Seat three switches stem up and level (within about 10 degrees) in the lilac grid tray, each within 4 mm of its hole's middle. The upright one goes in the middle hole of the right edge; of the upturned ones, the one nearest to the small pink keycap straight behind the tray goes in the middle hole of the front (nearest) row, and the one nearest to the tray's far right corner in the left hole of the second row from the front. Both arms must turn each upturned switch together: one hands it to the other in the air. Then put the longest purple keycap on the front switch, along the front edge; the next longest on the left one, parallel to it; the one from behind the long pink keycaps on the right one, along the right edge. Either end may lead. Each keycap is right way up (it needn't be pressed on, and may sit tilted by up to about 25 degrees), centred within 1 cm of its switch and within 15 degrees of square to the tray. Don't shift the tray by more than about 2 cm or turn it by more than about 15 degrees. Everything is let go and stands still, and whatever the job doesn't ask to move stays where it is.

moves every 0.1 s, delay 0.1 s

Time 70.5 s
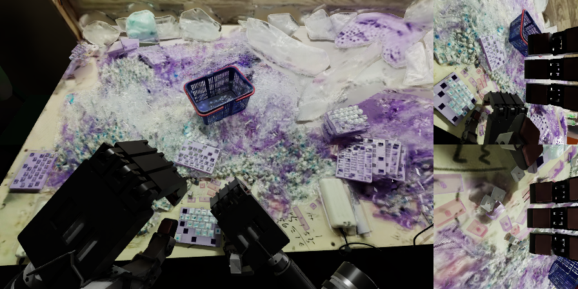C558 R511648279417553516512490599034e602585184 L482587270597521494493504400031e403576153

R500502500
R500502500
R500503500
R500503500
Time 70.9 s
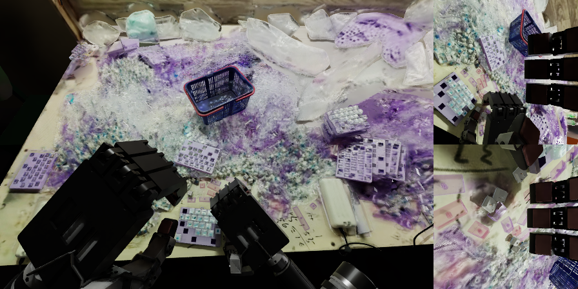C558 R511649279417553516512489599034e602585185 L482587270597521494493504400031e403576153

R500502501
hold
R500502500
R500502500
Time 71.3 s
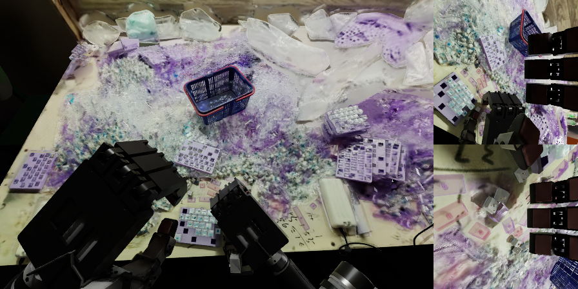C558 R511650279417553516512489599034e601585186 L482587270597521494493504400031e403576153

R500502500
R500502500
R500502500
R500502501
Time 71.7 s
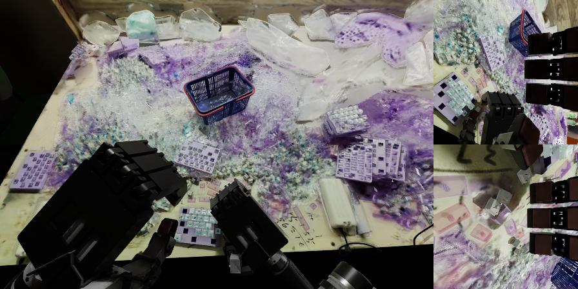C558 R511651279417553516512490599034e601585186 L482587270597521494493504400031e403576153

R500502501
R500502500
hold
R500502500
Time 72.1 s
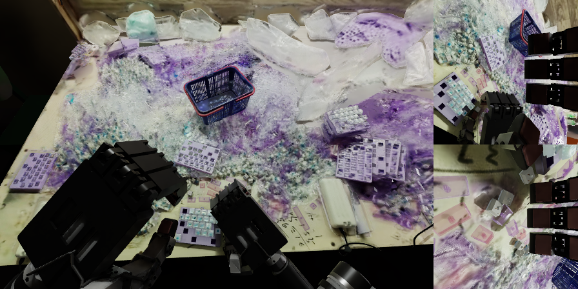C558 R511651279417553516512490599034e600585187 L482587270597521494493504400031e403576153

R500501500
hold
hold
hold
